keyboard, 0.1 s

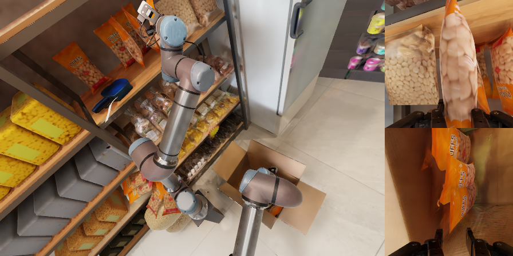R 224 1409 321, 44 90 -6, -61 34 72, 36. L -246 251 771, -40 17 90, -92 -8 -39, 30. Camera 1805, -28 78 56, 94 34 0

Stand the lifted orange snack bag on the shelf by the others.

R> r1 x1 L> a5 f2 w11 x1
